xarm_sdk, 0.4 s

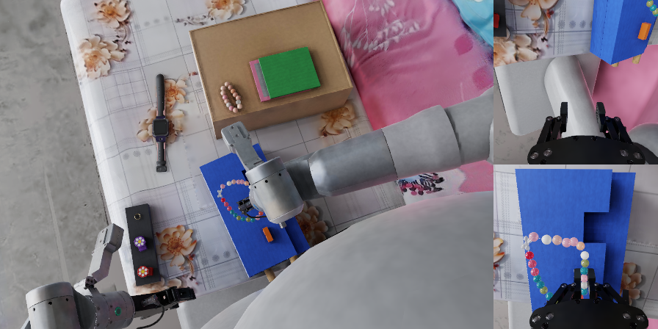R 293 -25 105, 16 3 -99, 14 -99 -1, 8. L 154 170 162, -8 -53 -84, 10 -85 53, 36. Camera 130 51 1026, 25 -8 -96, -31 -95 0
right.set_servo_cartesian([293.3, -24.7, 105.4, -179.4, -9.4, 7.9])
right.set_gripper_position(98)
left.set_servo_cartesian([154.3, 170.5, 161.9, 148.0, 7.0, 2.3])
left.set_gripper_position(437)

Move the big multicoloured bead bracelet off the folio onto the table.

right.set_servo_cartesian([309.4, -129.4, 111.7, -179.9, -9.6, 7.5])
right.set_gripper_position(0)
left.set_servo_cartesian([154.6, 170.6, 161.8, 148.1, 7.1, 2.3])
left.set_gripper_position(434)
